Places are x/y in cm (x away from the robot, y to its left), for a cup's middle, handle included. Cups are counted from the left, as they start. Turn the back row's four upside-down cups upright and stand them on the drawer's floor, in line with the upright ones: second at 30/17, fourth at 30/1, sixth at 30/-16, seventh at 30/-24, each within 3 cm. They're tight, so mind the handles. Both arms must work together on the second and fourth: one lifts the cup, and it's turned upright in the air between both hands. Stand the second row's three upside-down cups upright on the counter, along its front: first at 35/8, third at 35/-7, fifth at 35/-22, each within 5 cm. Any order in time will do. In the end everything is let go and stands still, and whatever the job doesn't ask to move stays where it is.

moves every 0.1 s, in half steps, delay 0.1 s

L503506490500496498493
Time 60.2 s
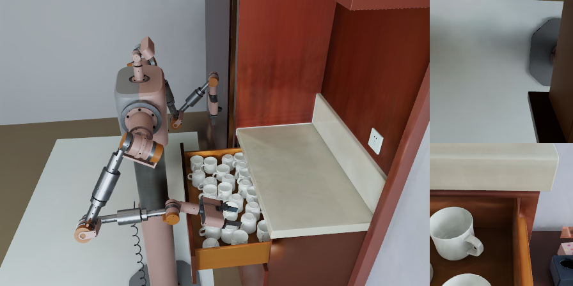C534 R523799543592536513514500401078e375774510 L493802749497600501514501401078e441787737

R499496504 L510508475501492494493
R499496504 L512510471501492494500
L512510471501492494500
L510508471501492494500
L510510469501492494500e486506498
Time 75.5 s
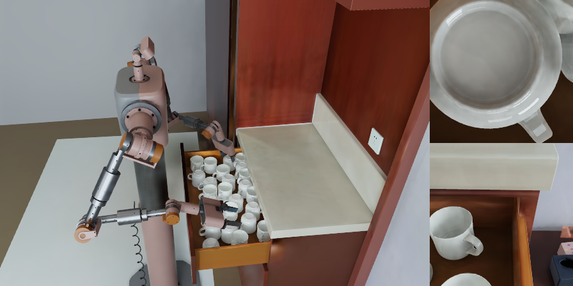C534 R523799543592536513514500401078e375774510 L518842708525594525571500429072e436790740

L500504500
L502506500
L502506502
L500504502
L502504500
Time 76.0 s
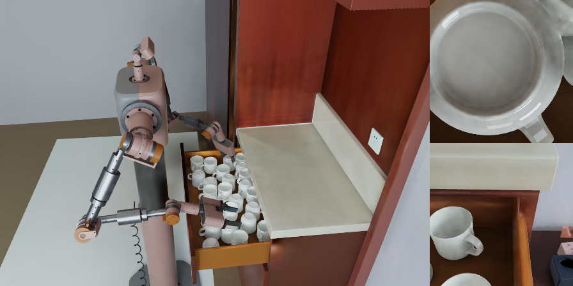C534 R523799543592536513514500401078e375774510 L519843709525594525571500429072e436790740

L502506500
L500506502
hold
hold
L500500500500500500468
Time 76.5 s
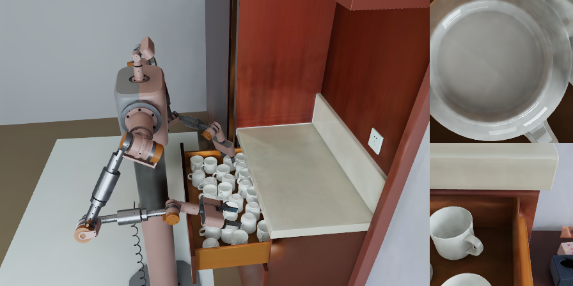C534 R523799543592536513514500401078e375774510 L519844709525594525571500429072e435790740

L500500500500500500468
L500500500500500500476
L500500500500500500476
L502500500500500500476
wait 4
R500502512507500505464 L496496499
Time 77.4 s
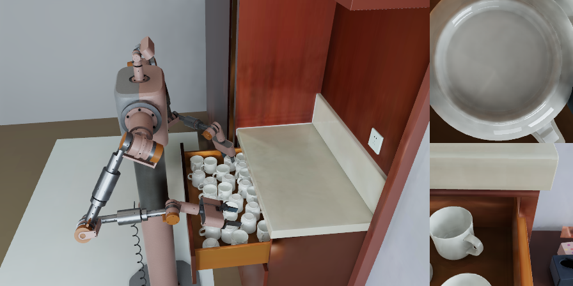C534 R523799543592536513514500401078e375774510 L519845709525594525571500429065e435790740

R499504524514502512464 L492492499
R498502528516502512484 L490492497500498502490
R498502528518500513500 L492490497
R498504528518500513500 L492490499498498502490
R498502528516502512500e512518532 L490488497
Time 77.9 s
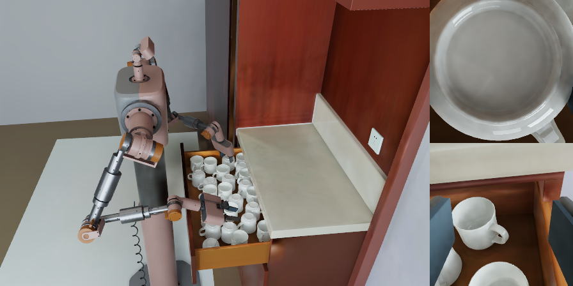C534 R522800549588544517512514402044e377777513 L516844709523594525571501430065e435790740

R499500518509502507500e506512529 L494492499
R499500518511502508500 L496490499498498500490
R499504524516500512500 L492486499
R500502528518500513500 L490484499500496500490
R500500516511502508500e508510525 L494490499e507496505
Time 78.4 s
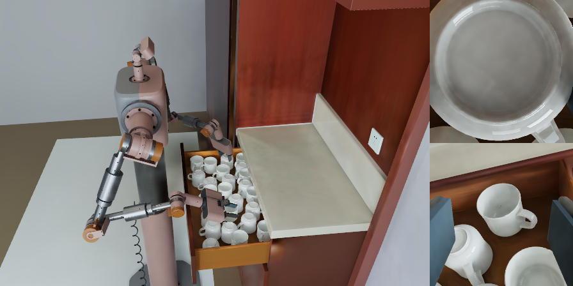C534 R521801555584550522509528404043e380780518 L514841709522595524573501431065e434790740

R500500516511502508500e508510529 L498488500e507496507
R498504526517502510500 L498480500500498500490
R500502528516502512500 L496478499
R500500516509500507500 L498488500
R499500518511500508500 L500488500
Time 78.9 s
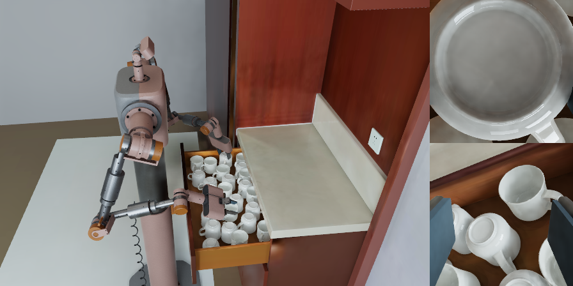C534 R521802561579555528504540408043e384784524 L512838709521595524574501433065e435790740

R498504526516502512500 L500482500500498498490
R500502528518502513500 L500480500
R500500516509500507500 L500488500
R500502516509500507500 L502488500
R499504524517502510500 L500484500498500498490
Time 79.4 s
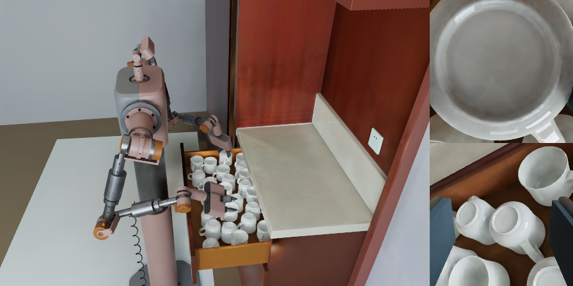C534 R521803566574558534499551414043e388786528 L512834709521595525575500434065e435790740

R498504530518502513500 L500480498
R499502518511500508500 L500488500
R499500518511500508500 L502488500
R499502524514502512500 L502484498
R498502528516500512500 L502480498498500498490
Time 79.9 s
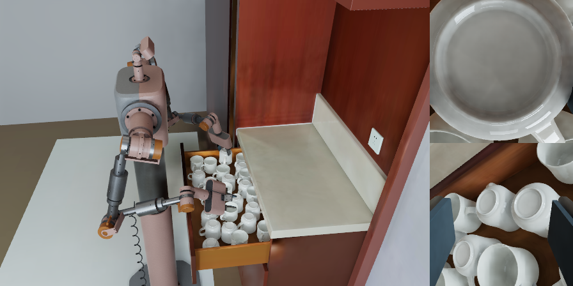C534 R520804572569560540493561421043e392788532 L512831709522595524575499434065e436790740

R499502518511500508500 L502488498
R500502516511502508500 L504484499
R499504524514502512500 L505476497498502502490
R498504528518500513500 L507470495496504499490e519490509
R499500518511500508500e511504492 L506482499e515492510
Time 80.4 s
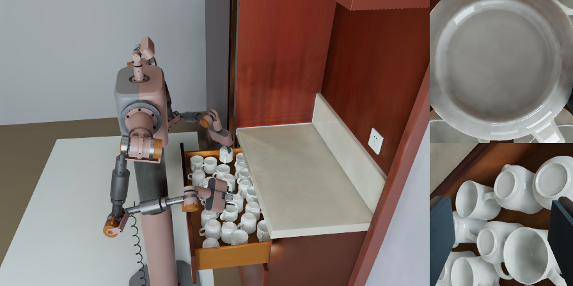C534 R519804578563561548485570430043e396790536 L513826708522595522574498433065e438789739

R500502516509502507500e512504490 L510484501
R497504524513500510500 L512478502502504500490
R496504526516500512500 L516474500502506498490
R499502518511500508500 L512480500
R499502518511500508500 L510486489494504497490
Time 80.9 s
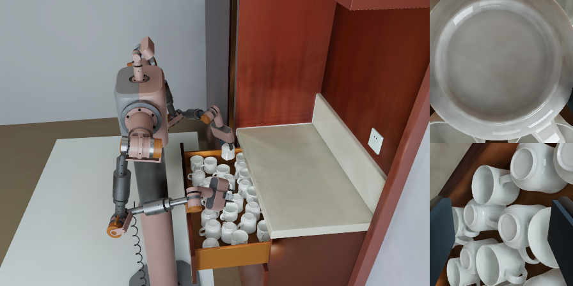C534 R519805584558560555478576439043e399791536 L516821708524595521572497431065e442787740

R499502524514502512500e513504494 L507488477486506496490
R499502524516502512500e513504492 L508488473483508493490
R497502520511500508500 L507490481486506496490
R499504518511500508500 L503494478486504496490
R499502522513500510500 L502496474484504496490
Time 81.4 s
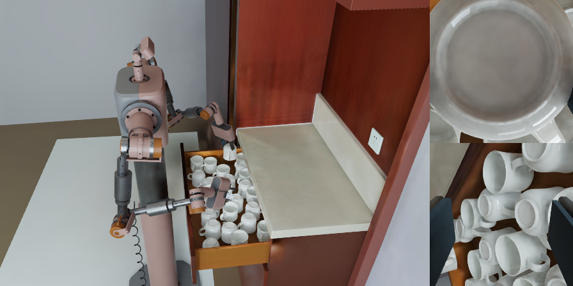C534 R518806589554558561470581449043e402792537 L518818702528596509568487428065e441787741

R499502522513500510500 L500496470482504495490e488504512
R499502522513500510500e509502491 L500496472482504495490e486504514
R499502522515502510500e508502485 L500494474485504494490
R497504520513500510500 L502494472485504494490
R497504520511500510500 L502496470485506494490
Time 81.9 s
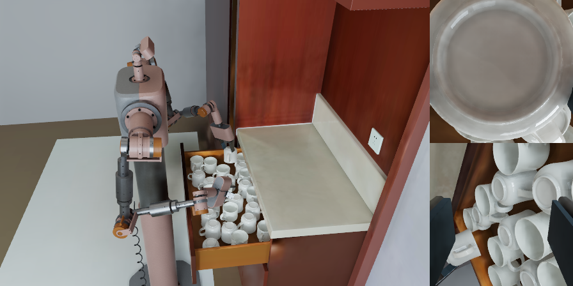C534 R518807595549555568462583460043e404793537 L518817694532594493565473429065e437789742

R499502520511502508500 L502496472485504494490
R498500516509500507500 L501496480488502496490
R498502514509500507500e506502487 L501498480488504496490
R499502518511502508500e504502486 L502498474487506494490
R497504520511500508500 L502496472485504494490
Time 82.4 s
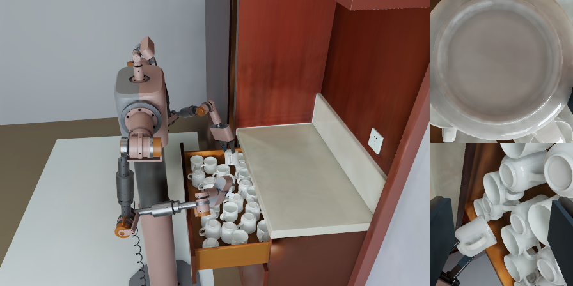C534 R517807599545552573455583468043e405793538 L519816688537591481560461430065e433790743

R497502520513500510500 L502496472485504494490
R500502516511500508500 L503498478488504496490
R500502516509500507500 L501498478488504496490
R497502518511502510500e505502493 L502498472487504494490
R499502520513502508500e504502488 L502498470485504494490
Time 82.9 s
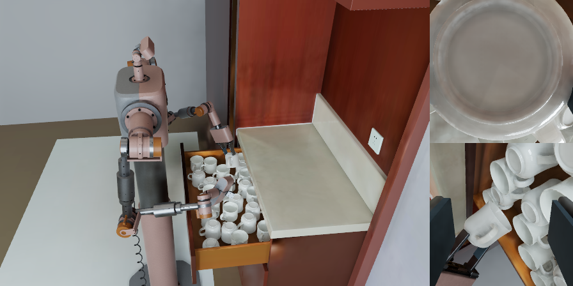C534 R517808604542548577448582477043e406793539 L519816681540586468555450433065e428792743

R497504520511500508500 L504498472484504496490
R498502516509500507500 L503498480488504496490
R500502514509500507500 L503500478489504494490
R499502518513500510500 L504500472487504494490
R497502520513502510500e503502494 L502500472484504496490
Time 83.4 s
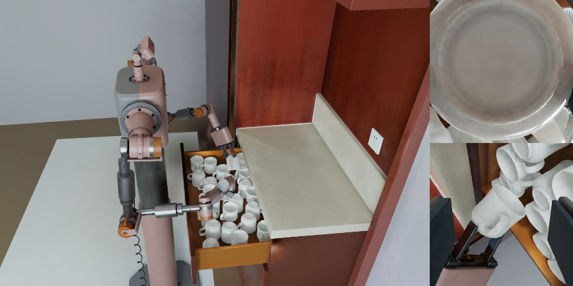C534 R517809608539543582442580485043e407794539 L520815674542579456550439438065e424793743

R497502520513502510500e503502490 L502500472484504496490
R498502516509500507500 L501500480488504496490
R498502516509500507500 L501500478488504496490
R497502518511500508500 L504498474485504494490
R499504520513500510500e505502497 L504500472485504494490
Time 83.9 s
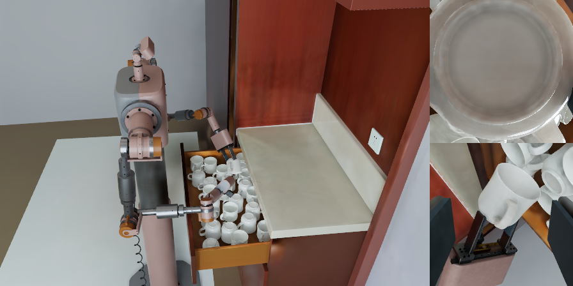C534 R516809613536537585436576494043e408794540 L521816667543571444544430444065e420794743

R499502520513502510500e505502493 L502500472484504496490
R498502516507500505500 L501500478488504498490
R498502514507500505500 L503500482490502497490
R498502514509500507500 L503498480488502496490
R498502514509500507500 L503498480488504496490
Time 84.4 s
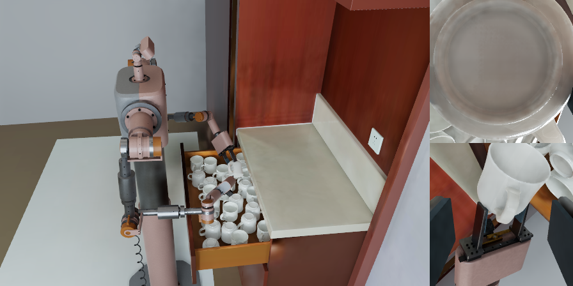C534 R515810617535532588431572501043e408794540 L521816661544562435540422452065e418794743

R498502514507500507500e504502488 L503500482490504497490
R500500512507502505500e504502484 L502500484492502497490
R499502510506500503500 L502498486492502497490
R499502508505500505500 L502498486492502499490
R499502506 L501500490494500499490
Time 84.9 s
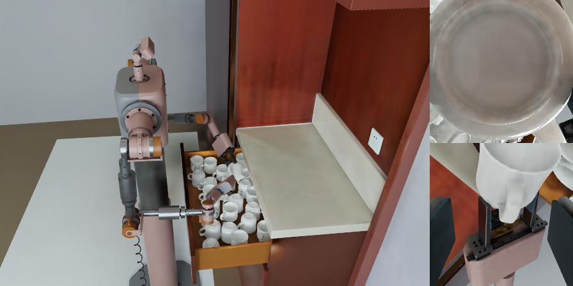C534 R516810620534527590427568507043e409794539 L522816656543555429536417457065e416794743

R499502506504500503500 L501500492494500497490
R499500508505500505500 L501498490494502497490
R499500508505500505500e504502486 L501498490
R499500508e505502482 L501498492496502499490
R499502506504500503500 L501498492494502497490
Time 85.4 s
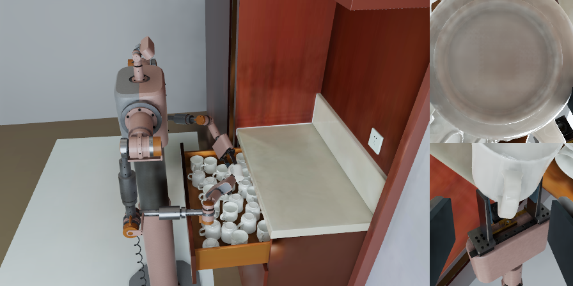C534 R515810622533525591425565509043e409794539 L522816654543552426535415461065e416794743

R499502504 L501498494
R499502504504500503500 L501500494496500499490
R499500504 L501498494
R499500504502500502500e502500488 L501498494496500499490
R499500504e502502486 L501498494
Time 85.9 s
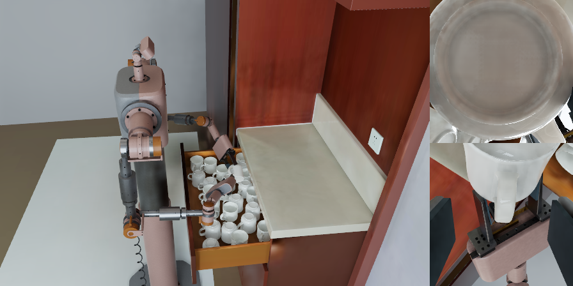C534 R515810623533523592423563511043e410794539 L522816652543549424533413463065e416794743

R499502504502500500500 L501498496498502500490
R501500504504502503500 L501498494496502497490
R499500504 L503498494
R499500504502500502500 L501500496
R499500504504500503500e505502491 L501498496498500500490
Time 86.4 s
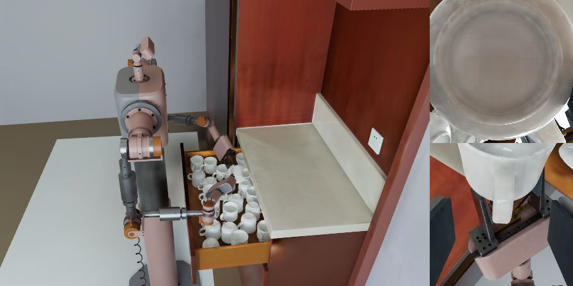C534 R515810624533522592423562513043e410794538 L522816651543546423532412465065e416794744

R499500504e504502488 L501498494496502499490
R497502504 L501498494
R499500504502500500500 L501498496498500500490
hold
hold
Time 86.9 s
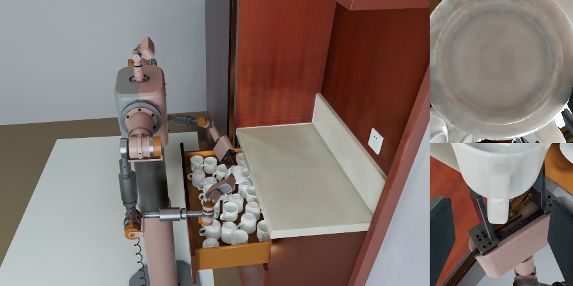C534 R515810625533520592422561514043e411795537 L523816650543545422532411467065e417794744

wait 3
R504500515508494501493
R508500527516490502493
R511502534516490502500
R512502532512492502500
R509500522508496501500
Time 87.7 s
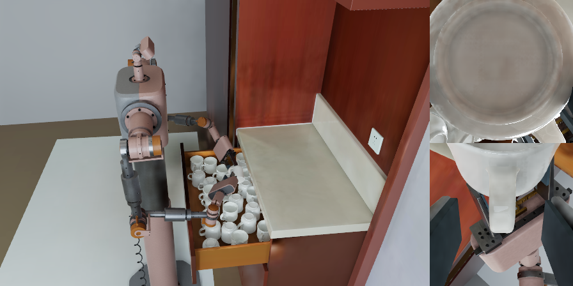C534 R517811630527512595421559515037e416795540 L522816650543545422532411467065e416794744

R505500519
R503502519e513502494
R504502517e512502490
R501502510
R503500508
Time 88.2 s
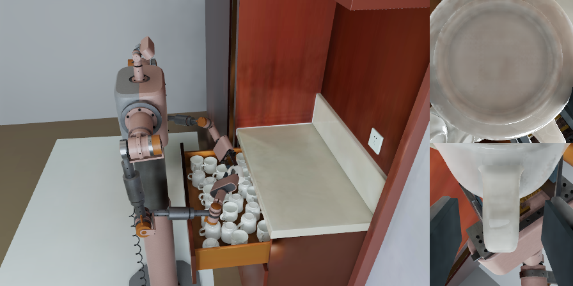C534 R518811636526509596420558516037e420796542 L522816650543545422532411467065e416794744

R503502510
R502502512
R502500512
R501500506502500500463e510502489
R500500502502500500463e508502487
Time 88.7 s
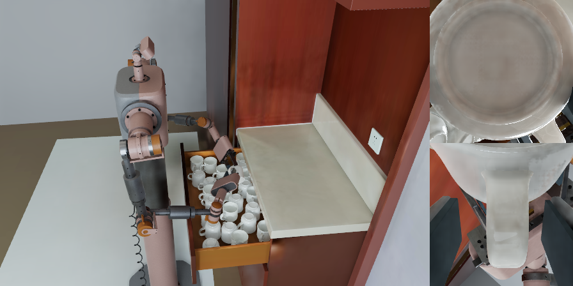C534 R518810638526508596420558516027e421796543 L522816650543545422532411467065e416794744

R498502500500498500484
R500502500500500500492
R502500500500500500492
R502500498500500500492
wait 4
L500500500500500500514
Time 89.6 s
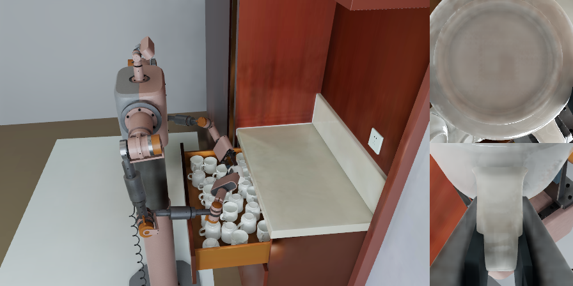C534 R518811639525508597420558516009e422796541 L522816650543545422531411467065e416794744

L500500500500500500514
L500500500500500500506
hold
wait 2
L495496509
L489490519
